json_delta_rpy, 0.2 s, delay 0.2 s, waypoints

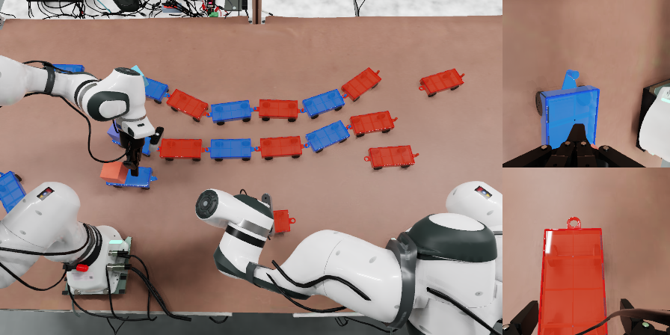R 71 -3 44, 0 -39 -92, -100 -7 3, 89. L 247 432 64, -58 17 -79, -81 0 59, 0. Camera -93 17 1041, 34 1 -94, 0 -100 -1

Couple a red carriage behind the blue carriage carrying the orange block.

{"right": {"position": {"x": 6.5, "y": 5.6, "z": -15.9}, "rotation": {"roll": 0.7, "pitch": -1.6, "yaw": 0.5}, "grip": 1.00}, "left": {"position": {"x": -2.2, "y": -7.1, "z": -9.7}, "rotation": {"roll": -0.7, "pitch": 1.0, "yaw": 0.3}}}
